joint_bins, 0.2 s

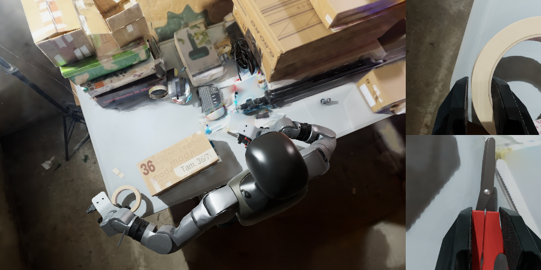R joints -25 -47 33 -39 86 69 -43, 191 -62 45, 37 36 -86, 70 -72 0, 21. L joints 15 68 36 27 -23 55 -49, 135 475 60, 37 12 -92, 27 -96 -2, 17. Camera 4 187 1072, 25 -10 -96, -39 -92 0

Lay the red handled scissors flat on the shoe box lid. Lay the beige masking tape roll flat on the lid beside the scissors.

128 128 128 128 127 128 128 0 135 138 137 123 126 140 122 1
